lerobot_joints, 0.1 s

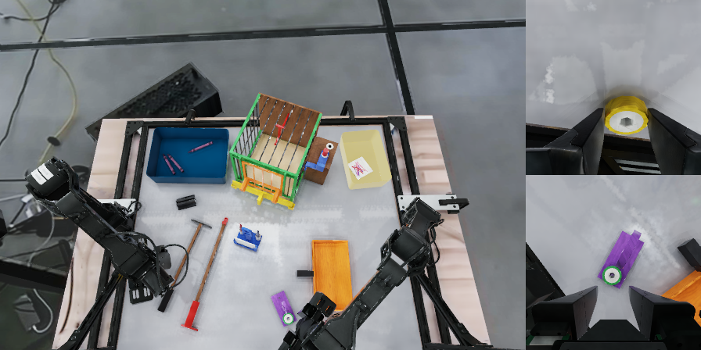R joints 46 134 116 -67 23 -98, -288 -76 61, 21 29 -93, 79 -61 -1, 39. L joints -45 84 37 -54 17 -58, -152 382 17, -9 33 -94, -97 -24 1, 29. Camera -277 -1 1026, 40 1 -92, -1 -100 -1
{"right_j1.pos": 46.2, "right_j2.pos": 133.7, "right_j3.pos": 116.0, "right_j4.pos": -67.3, "right_j5.pos": 23.2, "right_j6.pos": -97.5, "right_grip.pos": 49, "left_j1.pos": -45.2, "left_j2.pos": 83.5, "left_j3.pos": 37.5, "left_j4.pos": -54.3, "left_j5.pos": 17.5, "left_j6.pos": -57.8, "left_grip.pos": 37}

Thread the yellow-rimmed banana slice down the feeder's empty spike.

{"right_j1.pos": 50.6, "right_j2.pos": 127.7, "right_j3.pos": 104.8, "right_j4.pos": -59.3, "right_j5.pos": 30.8, "right_j6.pos": -83.3, "right_grip.pos": 44, "left_j1.pos": -45.1, "left_j2.pos": 83.6, "left_j3.pos": 37.5, "left_j4.pos": -54.2, "left_j5.pos": 17.5, "left_j6.pos": -57.8, "left_grip.pos": 0}
